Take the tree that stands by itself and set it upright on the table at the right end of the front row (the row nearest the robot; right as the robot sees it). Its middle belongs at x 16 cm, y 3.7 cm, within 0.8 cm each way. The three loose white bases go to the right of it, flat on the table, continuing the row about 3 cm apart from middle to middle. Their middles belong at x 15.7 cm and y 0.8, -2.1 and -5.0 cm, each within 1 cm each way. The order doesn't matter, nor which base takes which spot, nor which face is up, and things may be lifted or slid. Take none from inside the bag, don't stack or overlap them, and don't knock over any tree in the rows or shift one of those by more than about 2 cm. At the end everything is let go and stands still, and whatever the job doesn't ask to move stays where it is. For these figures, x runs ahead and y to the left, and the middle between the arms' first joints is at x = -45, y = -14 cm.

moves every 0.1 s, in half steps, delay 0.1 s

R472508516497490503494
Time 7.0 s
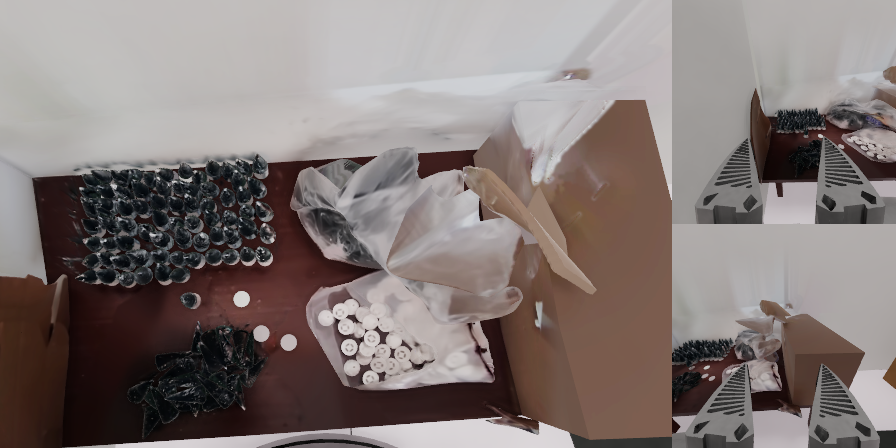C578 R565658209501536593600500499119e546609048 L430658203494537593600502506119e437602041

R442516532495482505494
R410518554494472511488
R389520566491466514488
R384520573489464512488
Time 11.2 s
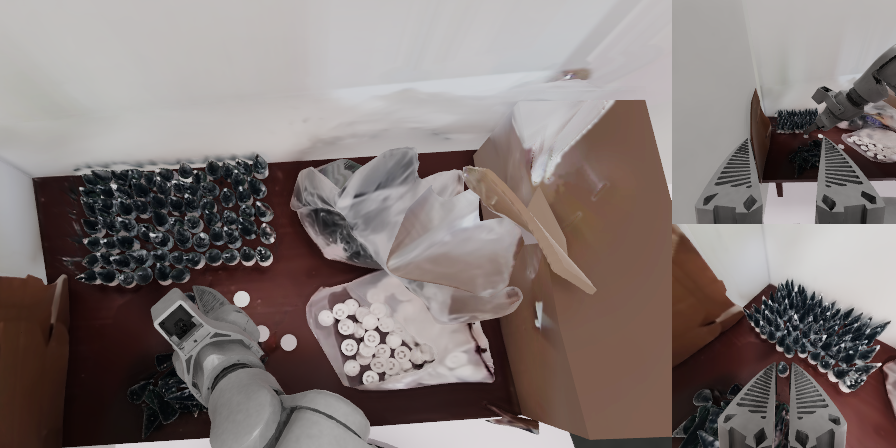C578 R450703261461582541572499569021e543631176 L430658203494537593600502506119e437602041

R504496511500500498495
R501498504500500500495
R498496500500500500495
R498496500500500502495
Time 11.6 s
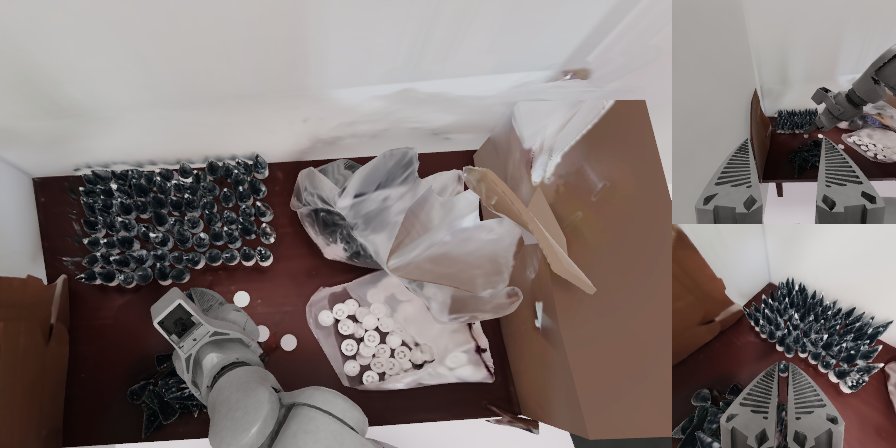C578 R451703263462583542572498569015e543630177 L430658203494537593600502506119e437602041

R498500500500500500495
R500502498500500500495
R500502498500500500495
R500502498500500500495
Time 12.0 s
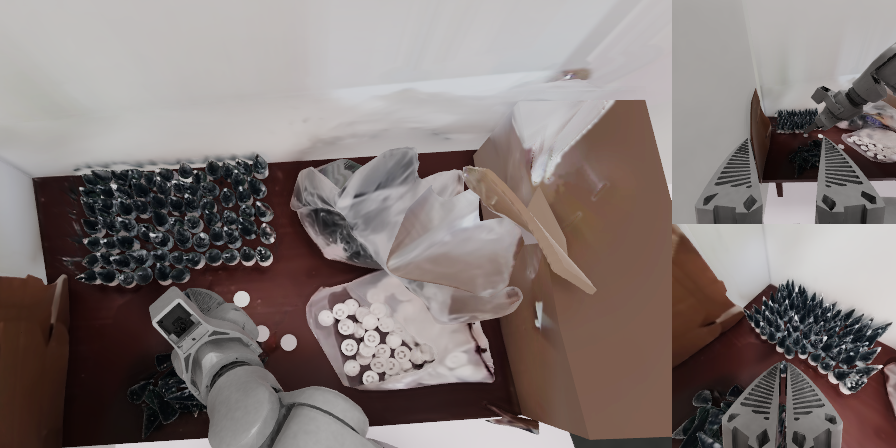C578 R450702263462582542572498569010e543630177 L430658203494537593600502506119e437602041

R500502500500500500495
R500494500500500500508
R500488498
R500490498
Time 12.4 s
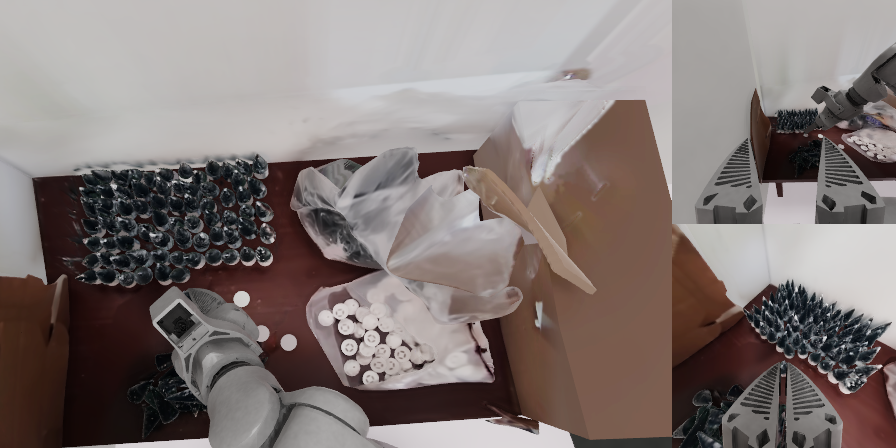C578 R451702263462582542572498569010e543630177 L430658203494537593600502506119e437602041

hold
hold
hold
hold
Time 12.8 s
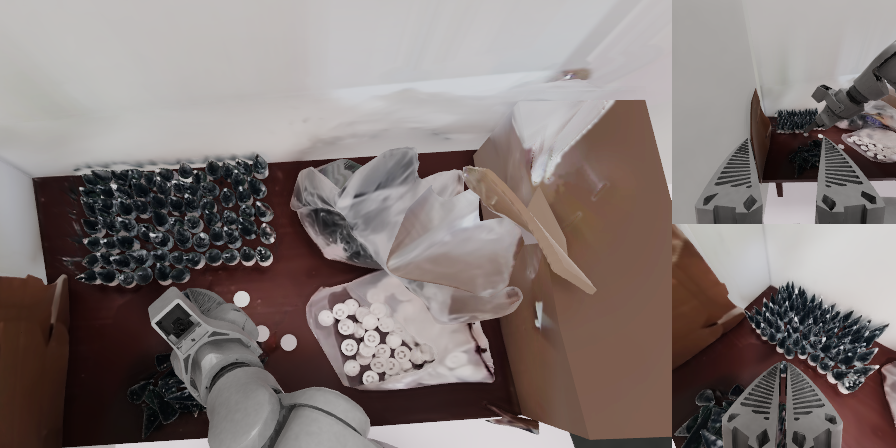C578 R451701263462582542572498569010e543630177 L430658203494537593600502506119e437602041

hold
R507500514
R515500526
R520498539
R520498541
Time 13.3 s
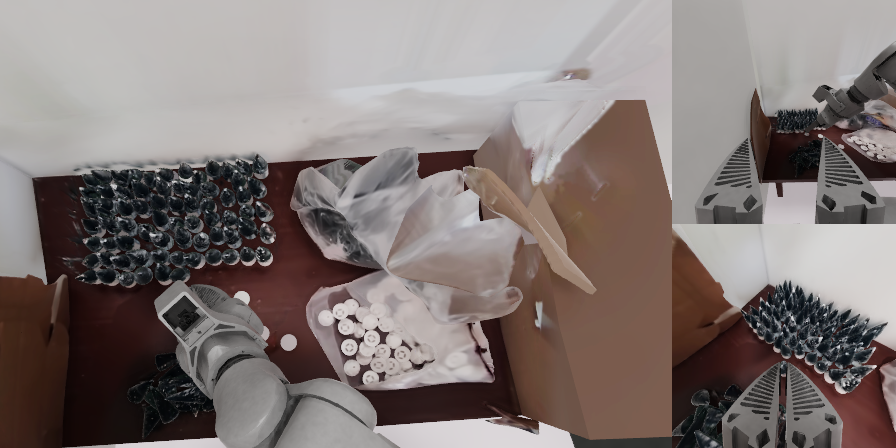C578 R453702266461583541572499569010e544629178 L430658203494537593600502506119e437602041

R507498532
R495500523
R489502514
R492500510
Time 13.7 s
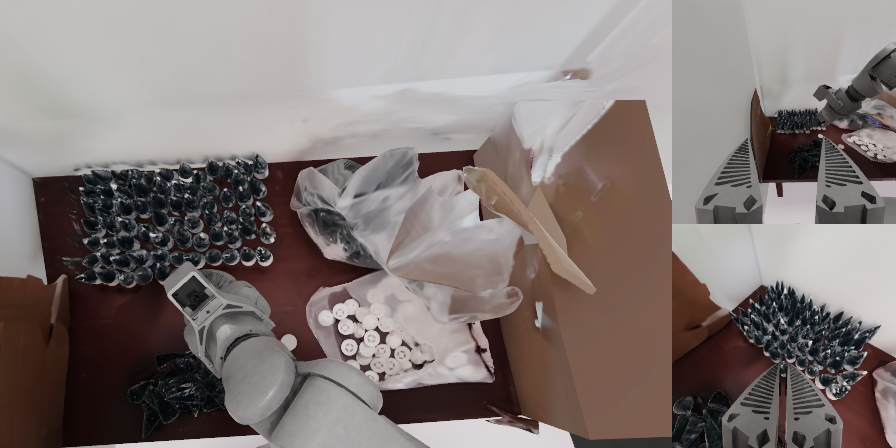C578 R454703270462583541572499569010e543627180 L430658203494537593600502506119e437602041

R494500507
R495498505
R497498503502500500514
R497496503502500500510
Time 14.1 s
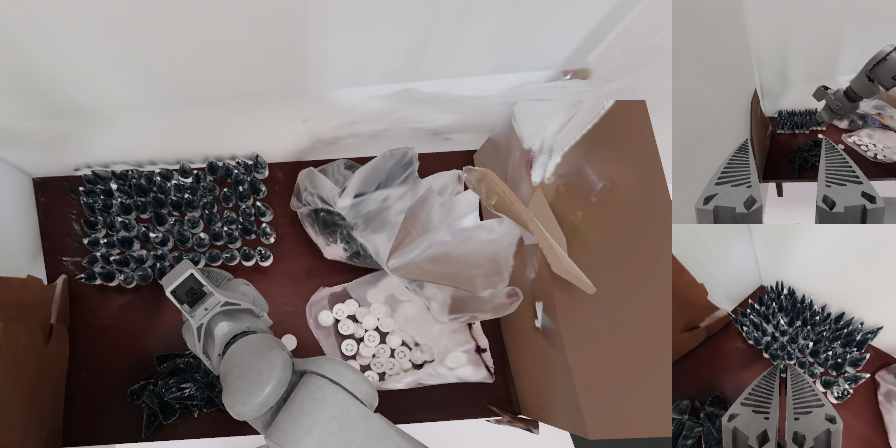C578 R453703271462583541572499569012e543626180 L430658203494537593600502506119e437602041

R497498503502500500505e507494508
Re507494508
R504494511
R503498505
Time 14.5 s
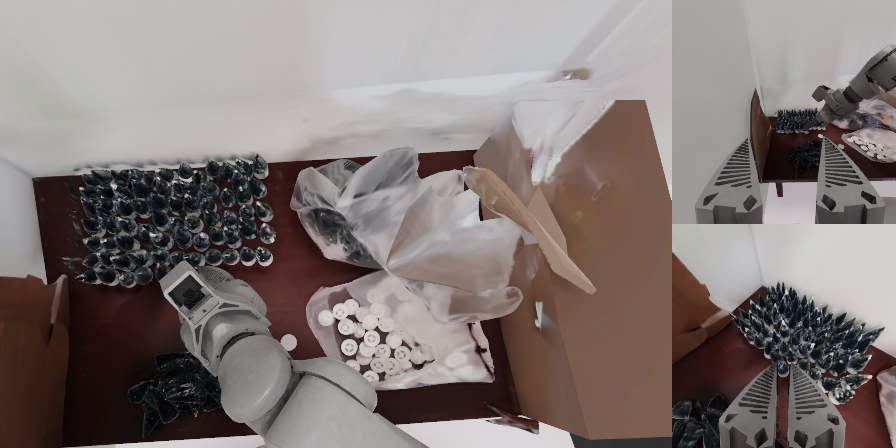C578 R453703271461582542572499569020e544626181 L430658203494537593600502506119e437602041

hold
hold
hold
hold
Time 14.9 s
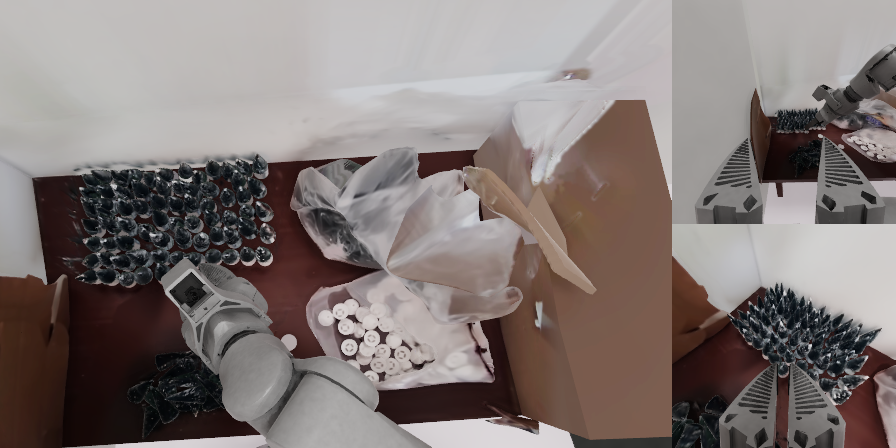C578 R453703271462582542572498569020e544626181 L430658203494537593600502506119e437602041

hold
hold
R512492484
R527484471
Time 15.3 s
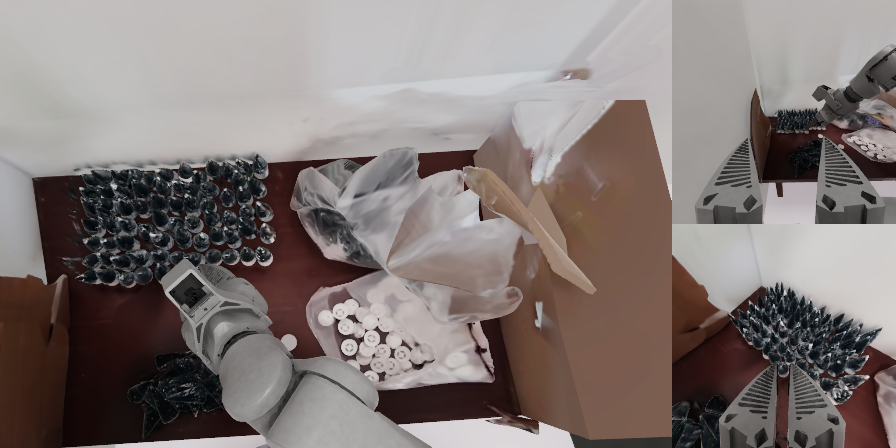C578 R453701271462582543572498569020e549627181 L430658203494537593600502506119e437602041

R557504463505478507508
R584526463510458512508
R584528482508470510505
R556516496505484505500
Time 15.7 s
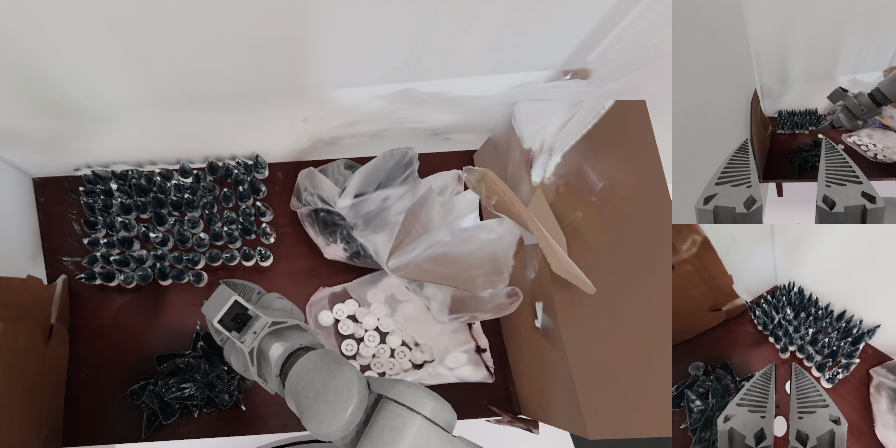C578 R465703264448577538558499582026e566629179 L430658203494537593600502506119e437602041

R521506498503492503500
R506500499
hold
hold
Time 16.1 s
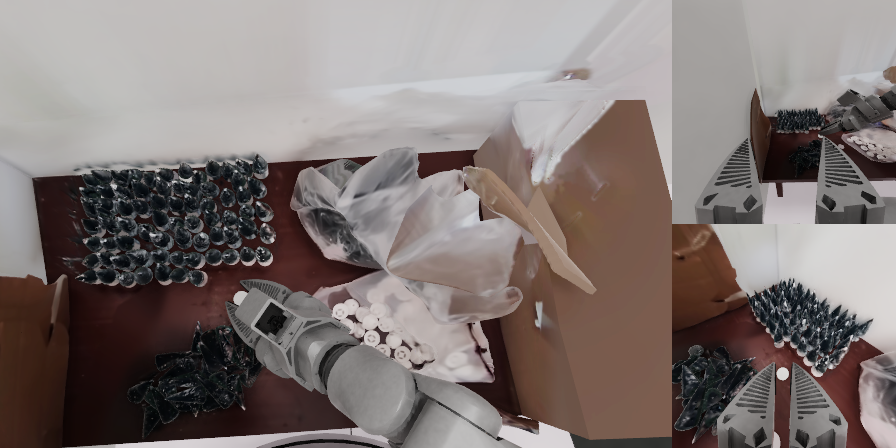C578 R468704264446576537555498583027e573629178 L430658203494537593600502506119e437602041

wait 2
R496512499
R494522501
R495524497
R497518493
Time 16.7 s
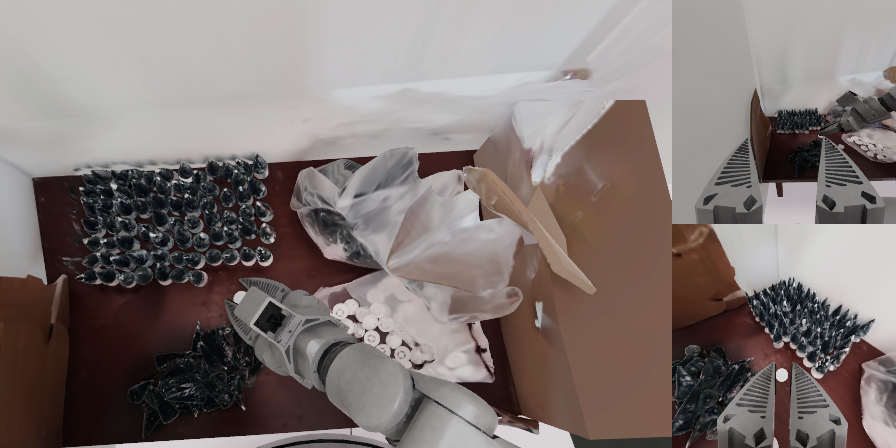C578 R467706265446575538555498583027e573629177 L430658203494537593600502506119e437602041

R497514493
R499512494
R499510496
R499508496
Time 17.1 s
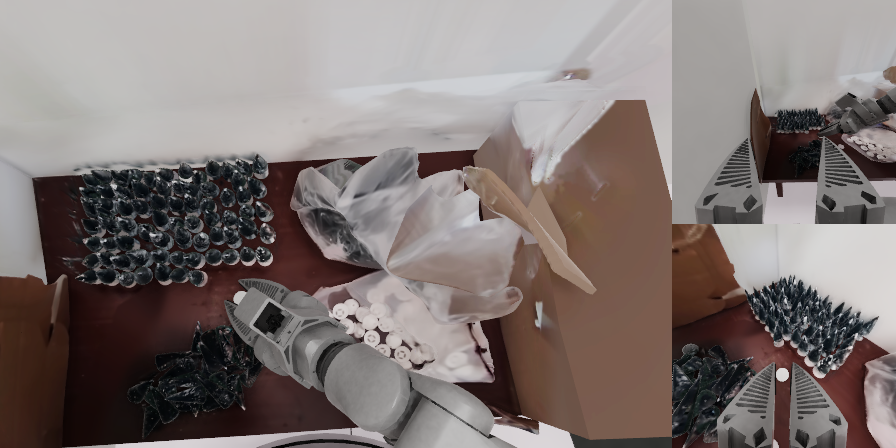C578 R467707265446575537555498584027e572629177 L430658203494537593600502506119e437602041

R499508494
R499508494
R499508494
R498506498
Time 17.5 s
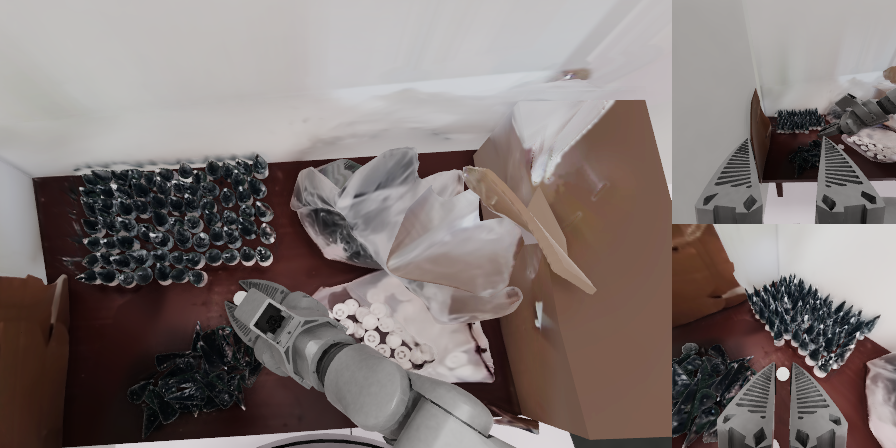C578 R467708264446576537555498584027e572630177 L430658203494537593600502506119e437602041

R498504498
hold
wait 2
R500502498498500500495
R500502498498500500495
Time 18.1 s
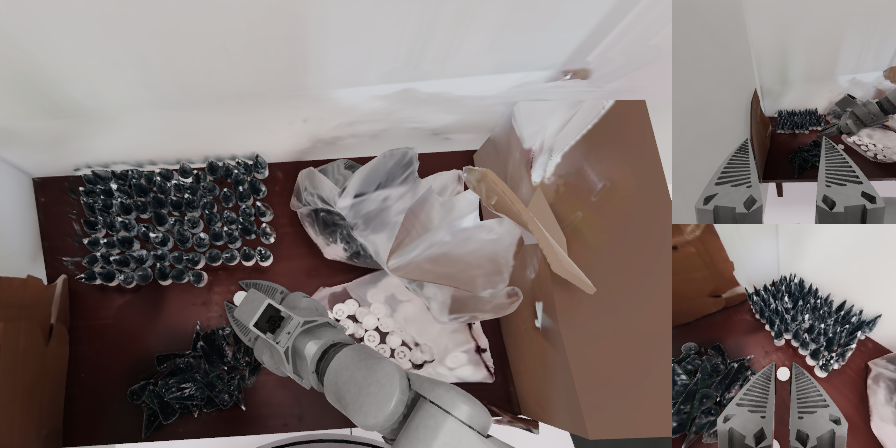C578 R467708264446576537555498584025e572630177 L430658203494537593600502506119e437602041

R502500498500500500495
R504500501500500500495
R504500501500500500495
R502500500500500500495
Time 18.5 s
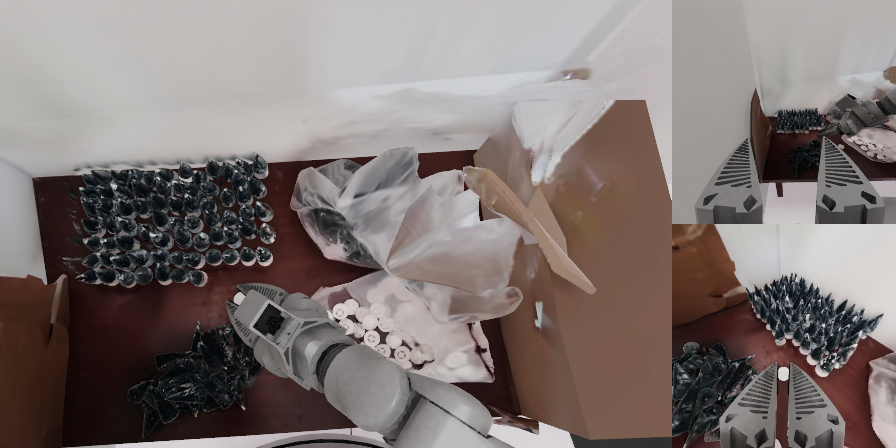C578 R467708264446576537555499584017e572630177 L430658203494537593600502506119e437602041

R502500500500500500495
R502500500500500500495
R500500500500500500495
R500488500500500500508
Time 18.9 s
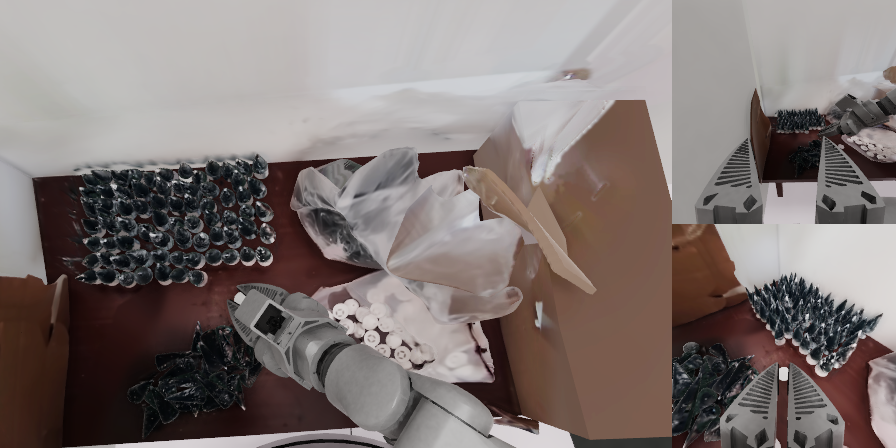C578 R467708264446576537555499584017e572629177 L430658203494537593600502506119e437602041

R500474500
R501476504
R500482510
R498490510
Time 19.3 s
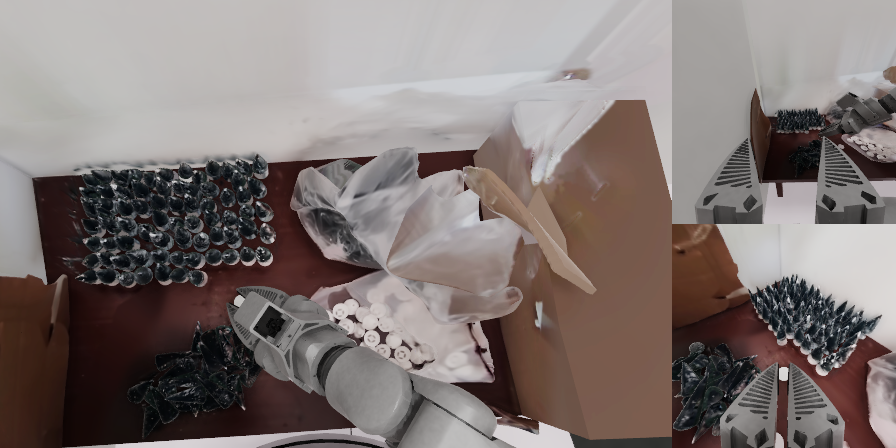C578 R467707263446576536554499584017e573629177 L430658203494537593600502506119e437602041

R498488510
R498490510
R499492506
R499496504
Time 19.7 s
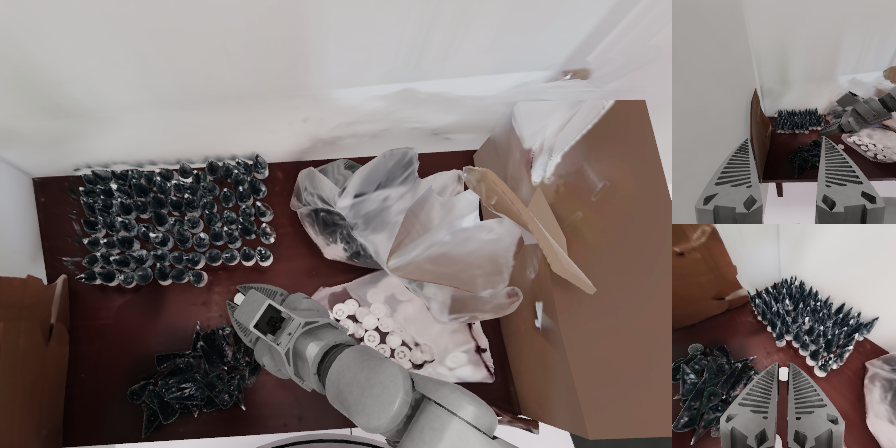C578 R467706264446576536555499584017e572629178 L430658203494537593600502506119e437602041

hold
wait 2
R483498513500490500500
R468498526500478500500
R464498533502476500500
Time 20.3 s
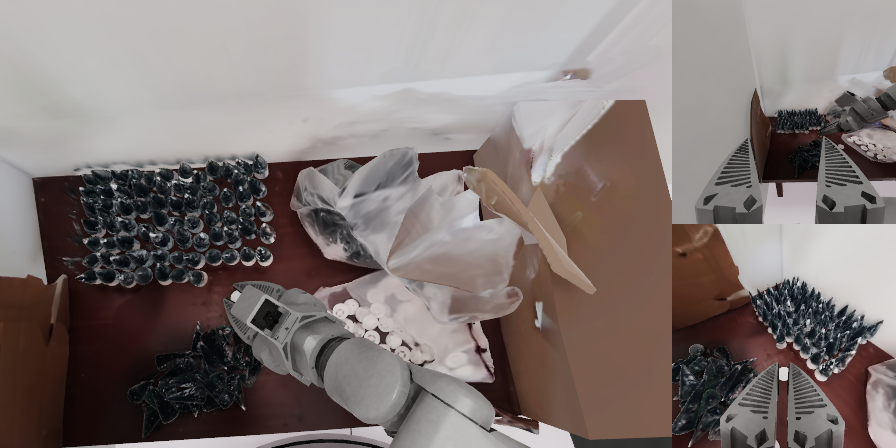C578 R464706265443576532548499588017e569627180 L430658203494537593600502506119e437602041

R468496536502478500500
R474504523500488500500
R481506514
R487514501
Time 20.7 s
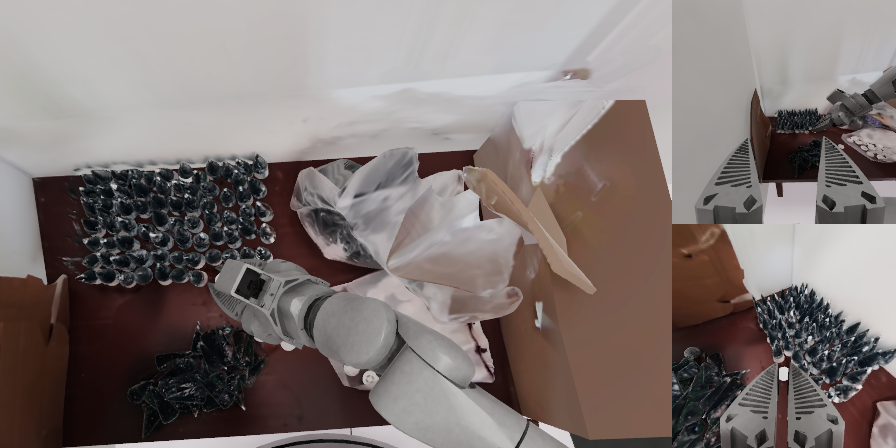C578 R459706271440576527541499591017e562623185 L430658203494537593600502506119e437602041

R492512498
R497510497
R499508496
R501506494500498498514
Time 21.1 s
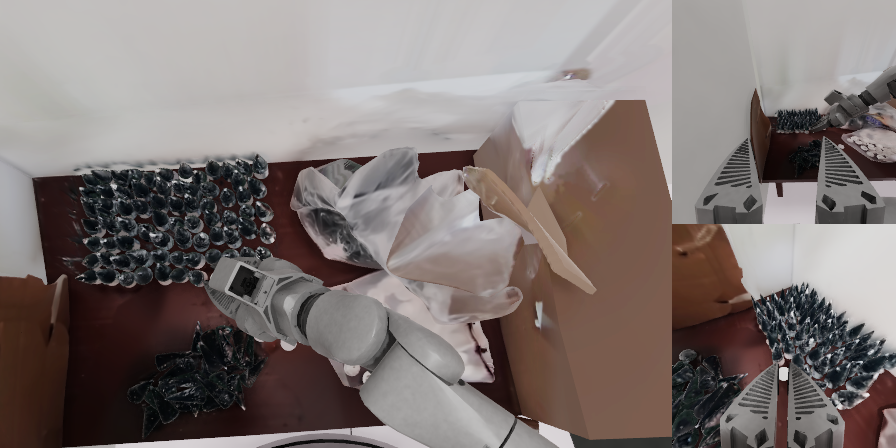C578 R458707271440576527540499591017e560623185 L430658203494537593600502506119e437602041

R501506494500498498505
R501506496
R502504498
hold
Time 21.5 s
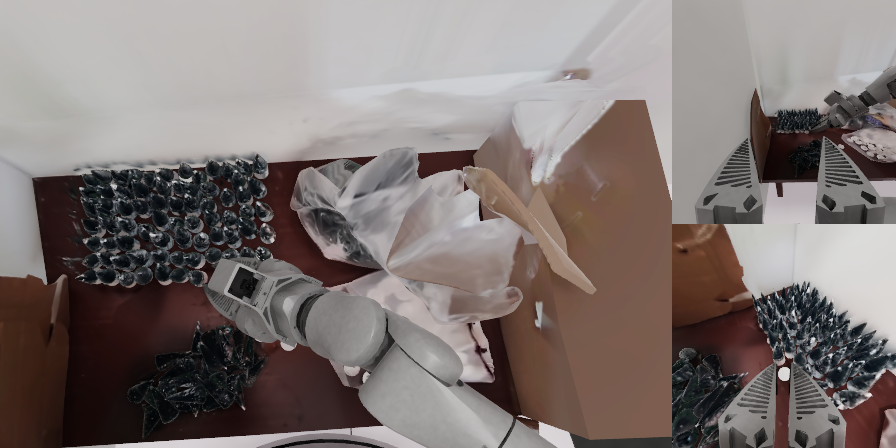C578 R458708271441576527540499592022e560623185 L430658203494537593600502506119e437602041

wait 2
R509488496
R518474492
R545476473500506500506
R566482453500514500506
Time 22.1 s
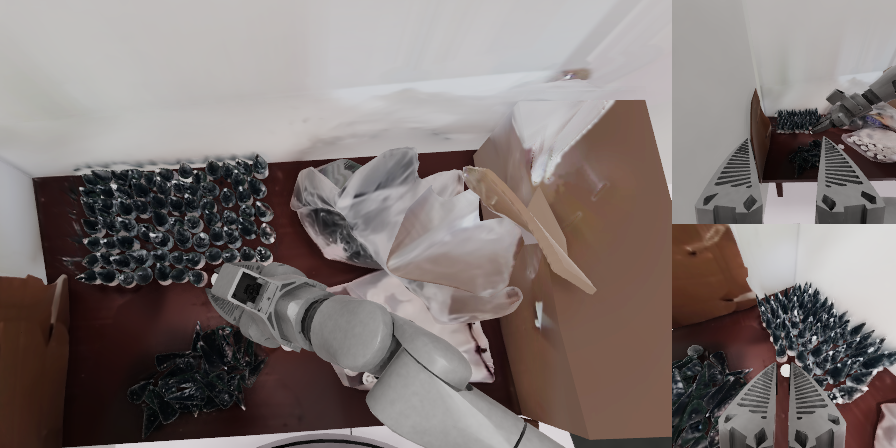C578 R461703269441576528540498591023e568623183 L430658203494537593600502506119e437602041

R588502425498518500500
R599510411498518500500
R592518418496516499500
R577522429496514499500e567526427
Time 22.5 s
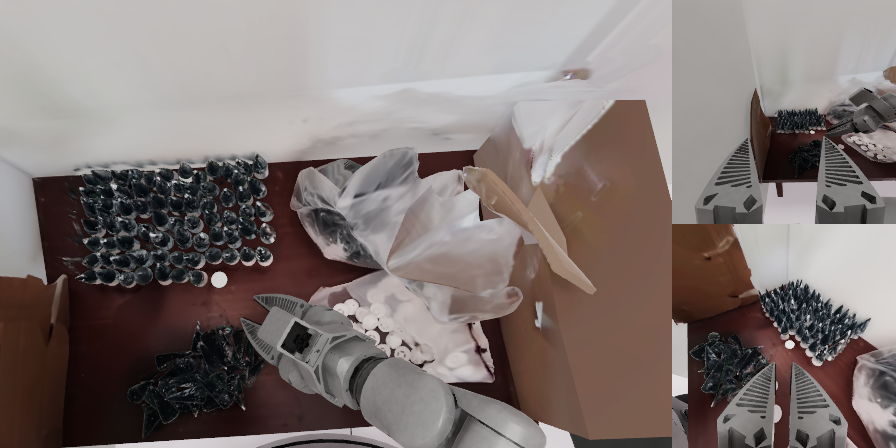C578 R478702255444575535551498586026e585627173 L430658203494537593600502506119e437602041

R551516452498510498500e541520445
R532522458497504497500
R516510481
R507504495
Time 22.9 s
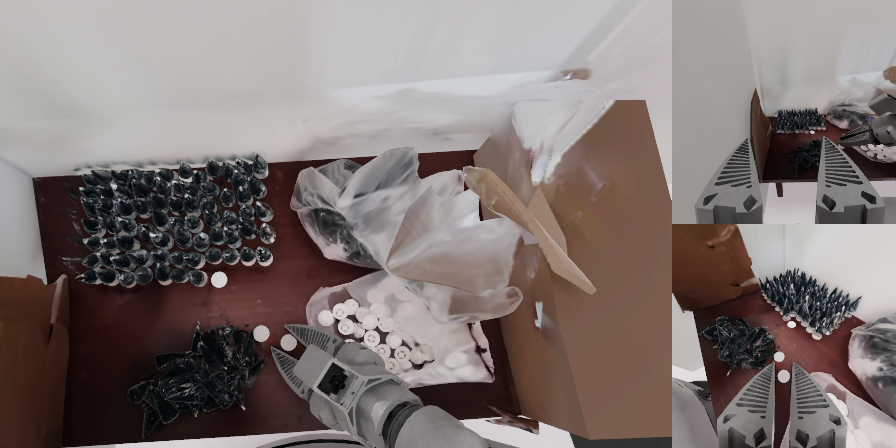C578 R485704248446576536554498584026e593629165 L430658203494537593600502506119e437602041

hold
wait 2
R496510499
R494520501500502502500
R496520501
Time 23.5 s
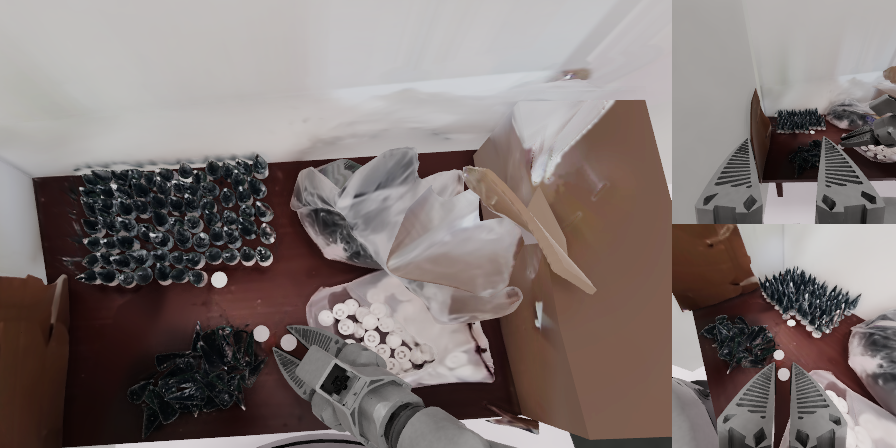C578 R485705249446576537555498584026e593630165 L430658203494537593600502506119e437602041

R499520496
R499514496
R499512494
R499508496
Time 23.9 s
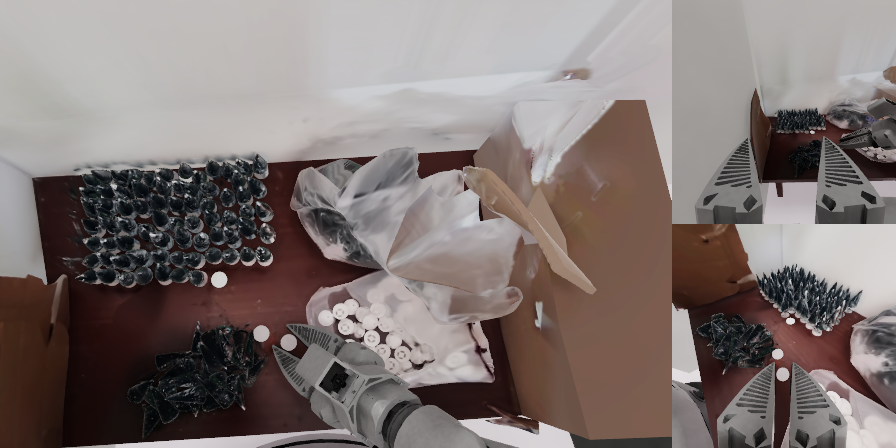C578 R485707249446576537555498583026e592631164 L430658203494537593600502506119e437602041

R499508496
R499506496
R499506496
R499506496
R499506496
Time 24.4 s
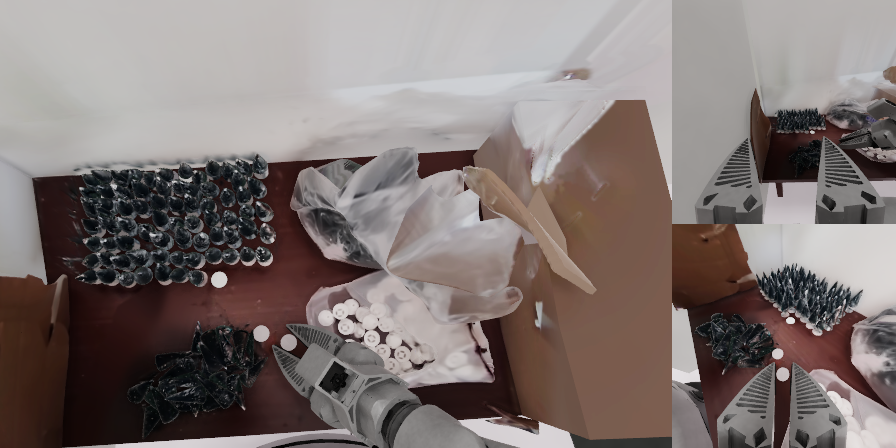C578 R484708249446576537555498583026e592631164 L430658203494537593600502506119e437602041

R501504496
hold
hold
hold
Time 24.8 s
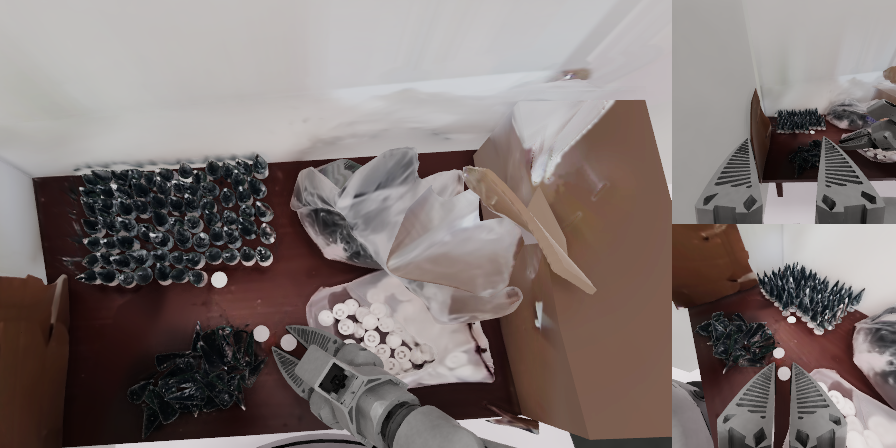C578 R484708248446576537555499583026e592631164 L430658203494537593600502506119e437602041

hold
R500500500500500500495
R500500500500500500495
R500500500500500500495
R500500500500500500495
R500500500500500500495
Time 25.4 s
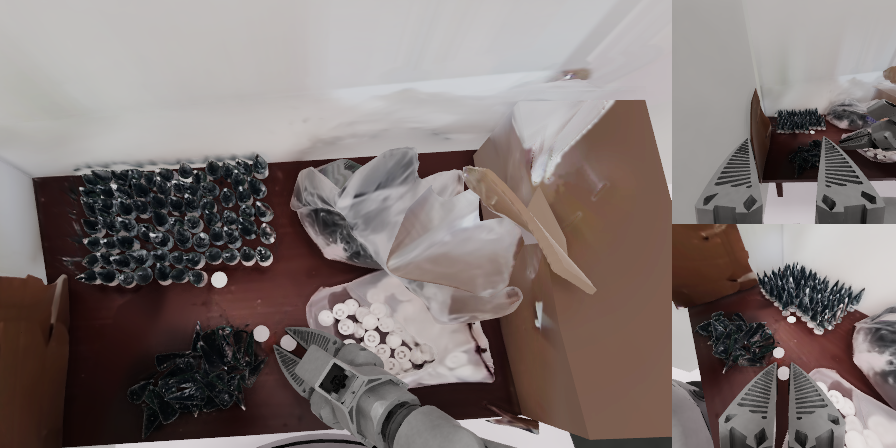C578 R484708248446576537555499583018e592631164 L430658203494537593600502506119e437602041

R500500500500500500495
R500500500500500500495
R500500500500500500495
R500500500500500500508
